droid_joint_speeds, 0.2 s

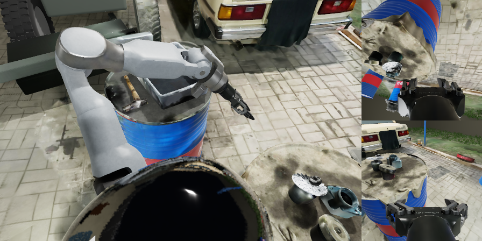R joints -143 49 112 120 55 -31 -49, 297 -474 168, 77 30 -57, 36 -93 -1, 102. L joints 76 31 -24 -103 70 -26 -25, 535 309 220, 53 -49 -69, 52 83 -20, 55. Camera -20 -39 866, 37 54 -75, 83 -56 0

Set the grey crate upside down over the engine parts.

[0.00, 0.00, 0.00, 0.00, 0.00, 0.00, 0.00, 0.00, -0.98, -0.04, 1.10, -0.02, 0.26, 0.11, -0.09, 0.45]
